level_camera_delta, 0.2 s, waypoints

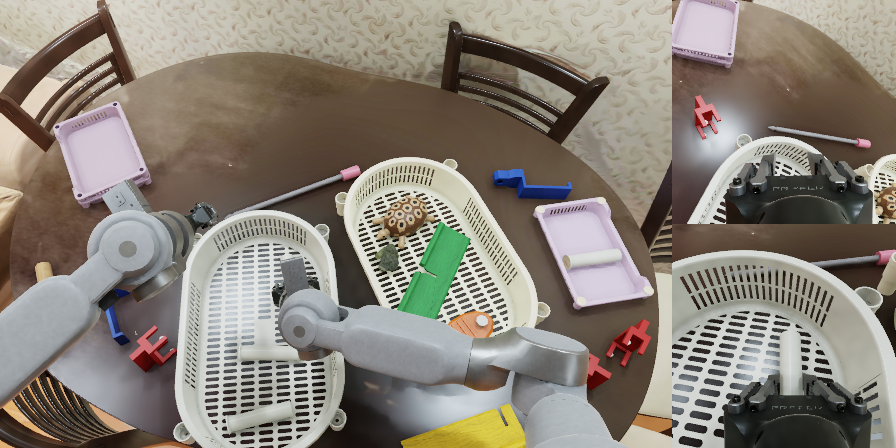R -93 1007 486, -16 78 61, 97 0 25, 26. L -232 778 495, 4 76 65, 83 -38 39, 39. Camera 1026, 0 85 53, 100 0 0

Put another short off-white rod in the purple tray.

R500500500500500500474 L500500500500500500501
